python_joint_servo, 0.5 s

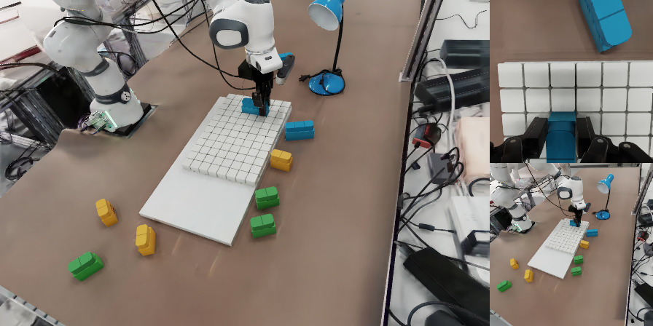R joints 7 20 5 -126 -4 146 17, 544 127 64, 0 0 -100, 0 -100 0, 30. Camera 857 -626 722, -33 57 -75, 92 37 -12
arm.servo_j([0.130, 0.352, 0.095, -2.191, -0.067, 2.542, 0.294])
arm.gripper.move(0.030)

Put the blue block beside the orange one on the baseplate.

arm.servo_j([0.130, 0.390, 0.092, -2.189, -0.075, 2.580, 0.298])
arm.gripper.move(0.005)
